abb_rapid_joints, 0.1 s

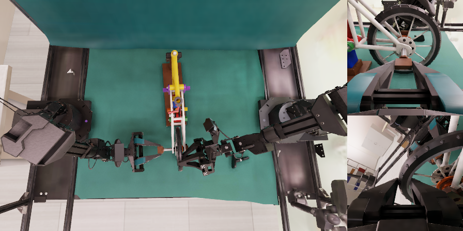R joints 22 12 47 10 -50 49, -168 -14 146, -27 95 -18, 61 2 -80, 17. L joints -37 31 53 -40 -86 5, -127 72 86, 6 -100 1, -100 -6 -1, 27. Camera -150 25 793, 22 -2 -97, 0 -100 2
T_ROB_R: MoveAbsJ [22.3,12.3,46.7,9.7,-49.7,49.3], vmax, fine, tool0;
T_ROB_R: g_MoveTo 16.7;
T_ROB_L: MoveAbsJ [-37.1,30.8,53.3,-40.3,-86.3,4.7], vmax, fine, tool0;
T_ROB_L: g_MoveTo 27.3;

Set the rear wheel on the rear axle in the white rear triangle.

T_ROB_R: g_MoveTo 0.0;
T_ROB_L: MoveAbsJ [-36.1,30.8,52.4,-39.2,-85.6,5.4], vmax, fine, tool0;
T_ROB_L: g_MoveTo 0.0;
